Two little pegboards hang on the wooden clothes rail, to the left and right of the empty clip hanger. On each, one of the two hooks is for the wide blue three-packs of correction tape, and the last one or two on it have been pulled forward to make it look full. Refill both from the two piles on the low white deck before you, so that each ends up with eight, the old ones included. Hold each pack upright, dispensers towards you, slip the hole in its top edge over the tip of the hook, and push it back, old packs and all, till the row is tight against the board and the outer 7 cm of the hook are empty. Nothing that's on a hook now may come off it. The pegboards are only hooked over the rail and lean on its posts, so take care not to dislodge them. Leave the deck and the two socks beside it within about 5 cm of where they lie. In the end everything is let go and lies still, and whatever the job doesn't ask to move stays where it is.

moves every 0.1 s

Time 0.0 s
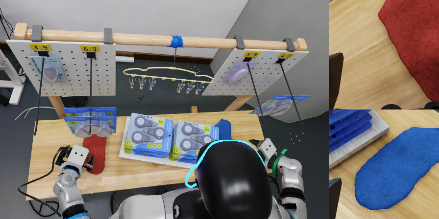C563 R615710313447561558571494571080e621669247 L464726307507563577594522474080e484678236

R498502501503503498500 L498496497503500498500
R496504502506505496500 L496493494506500496500
R492507502512509494500 L494484490511500493500
R491507504515511492500 L493478487514500491500
R491505504518512490500 L495471487516501491500
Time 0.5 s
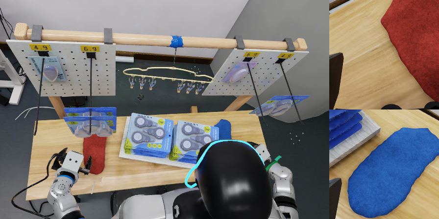C563 R613713313459556572578481559080e617673241 L463721303512553584595518475080e485677233

R492503505519512489500 L497467489517501491500
R493500502519512490500 L500465489517502491500
R494497501519511491500 L502464489517501491500
R496492499520510491500 L503463490518501492500
R496490497520510493500 L504462491518502492500
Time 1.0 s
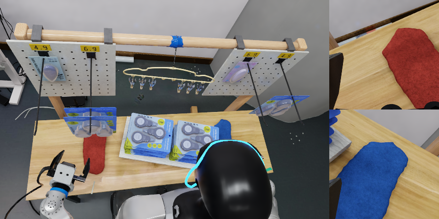C563 R612712314481535592584457534080e606678233 L464708299519529594596512476080e487676228

R498486494520510494500 L504461491518502492500
R497483492520509496500 L504461490518502492500
R498478490521508499500 L504460490518502492500
R498476489522507501500 L504460491517502492500
R500472489522507503500 L503461491517502492500
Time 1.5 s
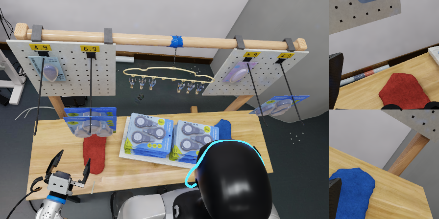C563 R612704310496505600586449506080e598680230 L467692295525503597596507475080e490676225

R501470488522506505500 L503462491517502492500
R504465488522505506500 L502462492517502492500
R506463487522505508500 L502463492516503491500
R508459487522505509500 L502463492516503491500
R509457487522505510500 L501465491516503491500
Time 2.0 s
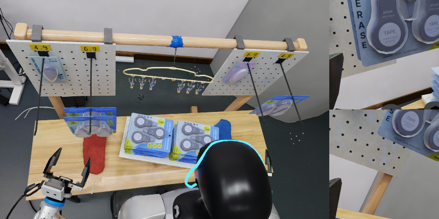C563 R615689306505473596590459484080e596681229 L469677293529477593596503471080e491676224

R509454487522505512500 L501465491516503491500
R508451488521504513500 L500465491516503491500
R506451490520504515500 L500466490516503491500
R505451492518504516500 L500468489517504491500
R502461495514504514500 L499476491513503493500
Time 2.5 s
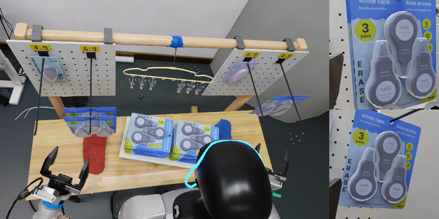C563 R619668302520449584593484468080e595679226 L469663290529453583594499467080e492677224

R500473497510502511500 L498483493510502495500
R499483498506502508500 L498489494506502497500
R499488498504501506500 L499491494505502498500
R498491499503501505500 L499493495504501498500
R497494500502500503500 L498495497503500498500
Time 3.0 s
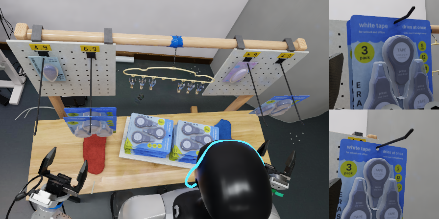C563 R620661301527444578593495464080e593679225 L469660288529445578593499464080e492677225

R498495499502501503500 L498495497503501499500e497496498
R498494499502501503500 L499495496503501499500e496496498
R498492499503501503500 L499496496503501498500
R497494500502500502500 L499497497
R497497500 L499498498
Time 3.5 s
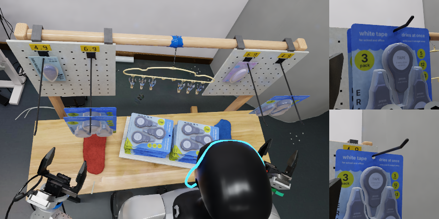C563 R620658301531442576592499462080e592679225 L469658287530442576593499463080e491677225

R497499500 L499499498
R497500500
R497500500
R497500500
R497500500
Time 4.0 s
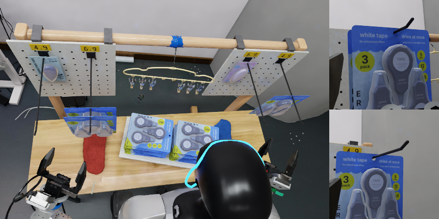C563 R620657301531442575592500462080e592679225 L469658287529441575593499463080e491677224

hold
hold
hold
hold
L512503502498502503484
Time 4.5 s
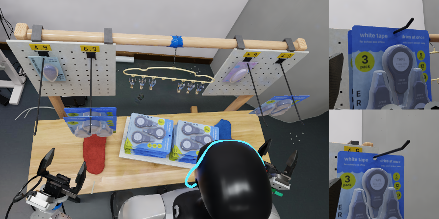C563 R620658301531442576593500462080e592679225 L469658286529441575593499463077e492677224

L525507504496504506484
L537510506495506509491
L542513507494507510500
L543514507494507511500
L531510505496505508500
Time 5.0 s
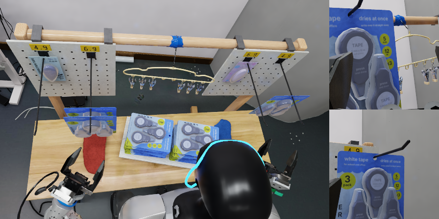C563 R620658301531442576593500462080e592679225 L482661289541450576589505455065e495677221

L530510505496506508500
L534512505496507509500
L541515506495508511500
L530511504497505508500
L530511505496506508500
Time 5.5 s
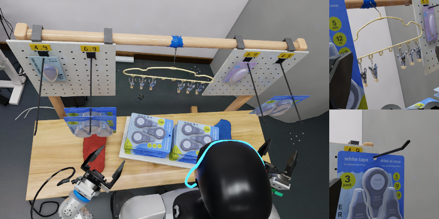C563 R620658301531442576593500462080e592679225 L496666291555462574583513446065e498677221

L534513506495507509500e500499499
L541515508494509510500e500500500
L543516509495510511500
L543516510495511511500
L541516510494511511500
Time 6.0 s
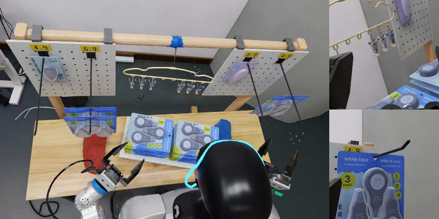C563 R620658301531442576593500462080e592679225 L512673295569477569573519434065e498678222

L540516510494511511500
L541517511494510511500
L538516511495510511500
L538516512495510511500
L538517513494510512500
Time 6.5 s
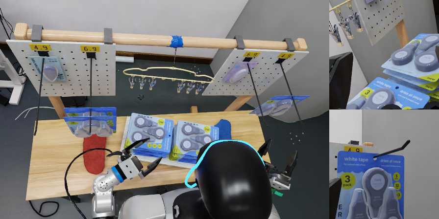C563 R620658301531442576593500462080e592679225 L526679300580494560560523423065e495681227

L535515512495509511500
L535515512495509512500
L536516514494510513500
L531513512495509511500
L531514512494509512500
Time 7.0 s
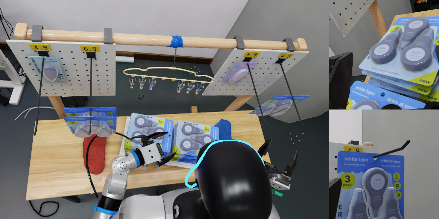C563 R620658301531442576593500462080e592679225 L541686307587515546542525413065e492685242

L534514513494510514500
L527511511496508512500
L527512509494508513500
L529512511493509515500
L534509512492511518500
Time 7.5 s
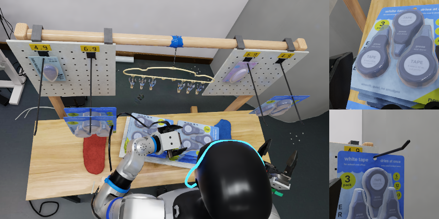C563 R620658301531442576593500462080e592679225 L553690313588536531524524406065e493686261

L534512509490511519500
L533509507490510519500
L532509505490510519500
L531506504491509520500
L529505503492509520500
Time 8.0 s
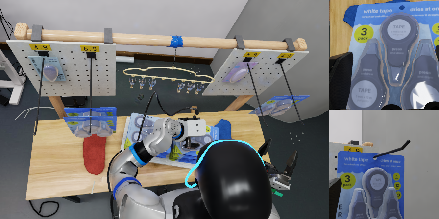C563 R620658301531442576593500462080e592679225 L567693317578562510503512401065e503679284

L518505502495505514500
L516504501496504512500
L517502501497504512500
L520498502498505512500
L512500503499503509500
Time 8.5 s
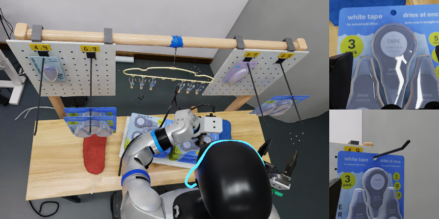C563 R620658301531442576593500462080e592679225 L574696317566575498494502400065e512671293

L510499502500502507500
L510498501501503506500
L512497501501503506500
L511497502501503506500
L510496502502503505500
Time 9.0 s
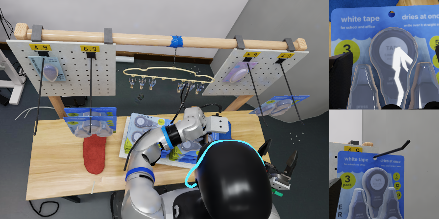C563 R620658301531442576593500462080e592679225 L576697317558581494492498400065e518667296

L510496501502503505500
L510496500502504505500
L509495501502503503500
L506494502503502501500
L505493502503502500500
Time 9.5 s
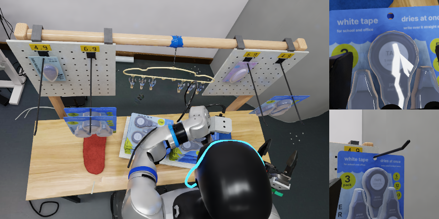C563 R620658301531442576593500462080e592679225 L578698316553584491490495401065e521665296

L506492502504502500500
L505492502504502500500
L506492502504502499500
L504494501
L502496501
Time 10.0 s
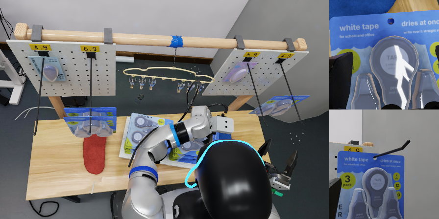C563 R620658301531442576593500462080e592679225 L579697316553584492489497401065e522664297

L502497501
hold
hold
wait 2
L500508500
L501517500
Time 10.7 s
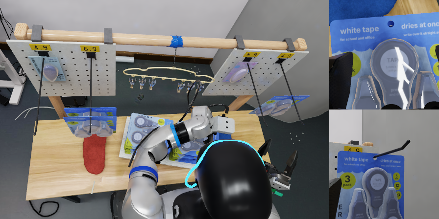C563 R620658301531442576593500462080e592679225 L579697316554584492488498401065e522664297

L501523500
L500523500
L500515500
L500511500
L500509499
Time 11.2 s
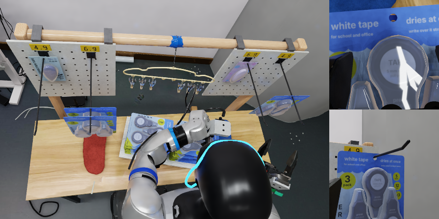C563 R620658301531442576593500462080e592679225 L580704316554584492488498401065e522668295

L499508499500500501494
L499505499500501501494
L500503499
L500502499
L500501499
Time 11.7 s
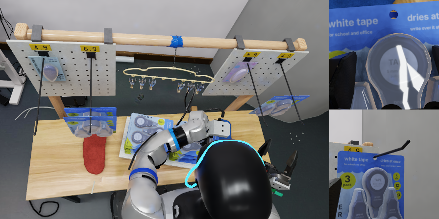C563 R620658301531442576593500462080e592679225 L580706316554584492488498401059e522668294

hold
L500501499500500500469
L500500499500500500469
L500500499500500500481
L500500499500500500482
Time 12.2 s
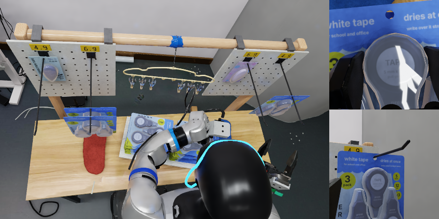C563 R620658301531442576593500462080e592679225 L580706316553584492488498401047e522668294

L500501500500500500482
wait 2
L500497500500500499490
L500494500499500498490
L500485500499500493490
L500478501498499489490
L500482500498499491490
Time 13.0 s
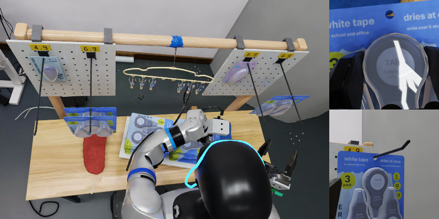C563 R620658301531442576593500462080e592679225 L579702317559580493489500401047e520669294

L502489498498500495490
L501496498
L500498499
L501498499
L500498499
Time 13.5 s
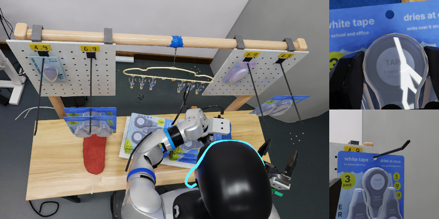C563 R620658301531442576593500462080e592679225 L580700317561579492489499401047e519669294

hold
hold
hold
hold
L499493503502498497490
L498486506505496493490
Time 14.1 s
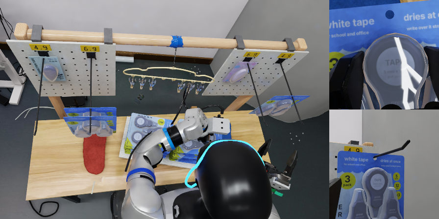C563 R620658301531442576593500462080e592679225 L579699317563577493489500401047e518669294

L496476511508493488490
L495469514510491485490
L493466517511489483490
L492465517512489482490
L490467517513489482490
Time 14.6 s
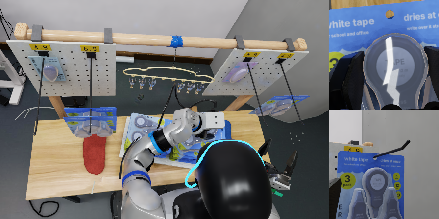C563 R620658301531442576593500462080e592679225 L577687321579561511504513401047e512674291

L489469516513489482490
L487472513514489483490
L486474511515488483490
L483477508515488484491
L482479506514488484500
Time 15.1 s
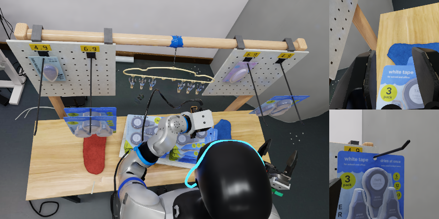C563 R620658301531442576593500462080e592679225 L570677325587535534526527407028e508681283

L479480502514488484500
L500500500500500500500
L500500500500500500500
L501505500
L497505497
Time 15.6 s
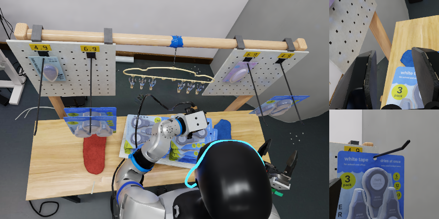C563 R620658301531442576593500462080e592679225 L567675326587528541533529410028e506684278

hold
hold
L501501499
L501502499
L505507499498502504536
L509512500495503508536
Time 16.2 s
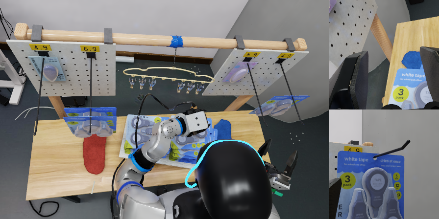C563 R620658301531442576593500462080e592679225 L568675326587529540532530410050e507684280

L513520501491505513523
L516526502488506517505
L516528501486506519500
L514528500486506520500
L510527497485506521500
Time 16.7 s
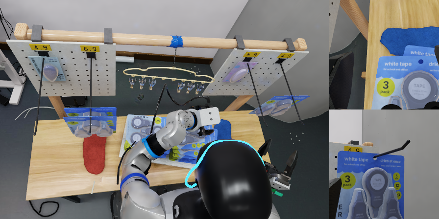C563 R620658301531442576593500462080e592679225 L574682327581551528518523404063e511677289

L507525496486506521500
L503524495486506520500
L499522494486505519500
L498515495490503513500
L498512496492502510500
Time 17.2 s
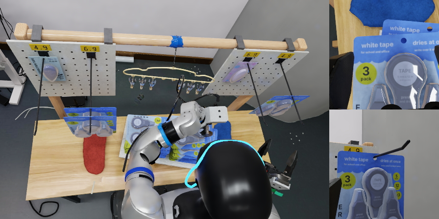C563 R620658301531442576593500462080e592679225 L576691326564576509505508400063e517666296

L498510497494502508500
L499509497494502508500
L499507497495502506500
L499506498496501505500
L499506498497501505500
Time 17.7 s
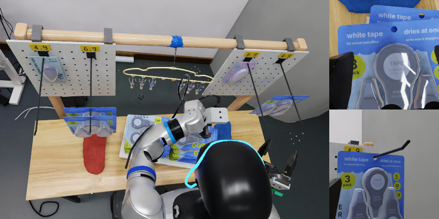C563 R620658301531442576593500462080e592679225 L575695324557582502502501400063e519664297

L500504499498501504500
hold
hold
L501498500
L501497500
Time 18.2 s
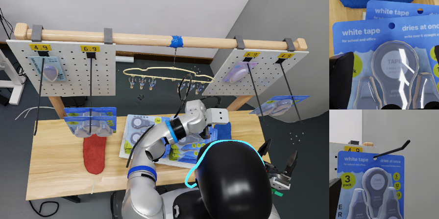C563 R620658301531442576593500462080e592679225 L575696324554584500501500400063e520663297

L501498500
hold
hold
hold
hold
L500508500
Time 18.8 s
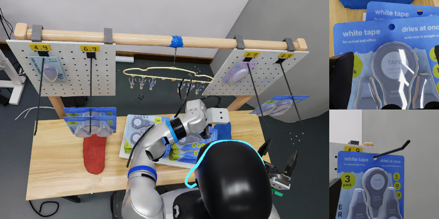C563 R620658301531442576593500462080e592679225 L575696324554584500501500400063e520663297

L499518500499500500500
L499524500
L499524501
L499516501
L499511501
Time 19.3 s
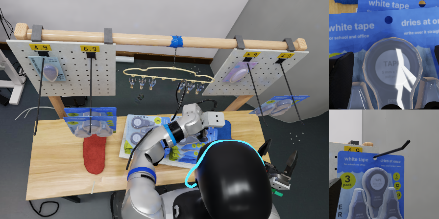C563 R620658301531442576593500462080e592679225 L575703323555584498501497400063e520667296

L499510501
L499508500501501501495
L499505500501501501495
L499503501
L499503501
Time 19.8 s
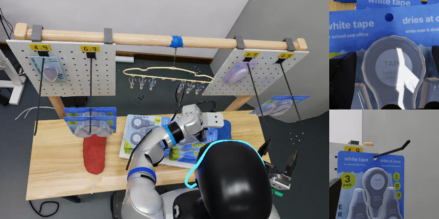C563 R620658301531442576593500462080e592679225 L575705323555584498501497400059e520667295

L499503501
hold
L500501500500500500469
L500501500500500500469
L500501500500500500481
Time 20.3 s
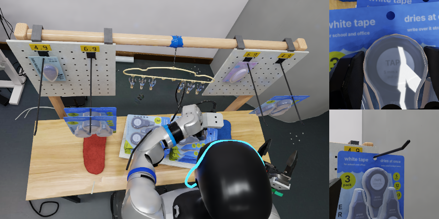C563 R620658301531442576593500462080e592679225 L575705323554584498500498400047e520667295

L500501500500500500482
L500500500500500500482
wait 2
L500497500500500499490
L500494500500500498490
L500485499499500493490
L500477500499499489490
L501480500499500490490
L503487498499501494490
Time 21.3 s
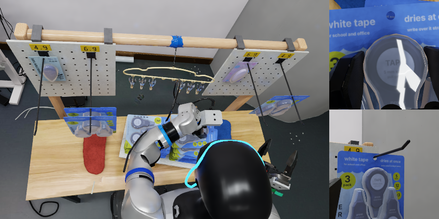C563 R620658301531442576593500462080e592679225 L574701324561579500501499400047e517668295

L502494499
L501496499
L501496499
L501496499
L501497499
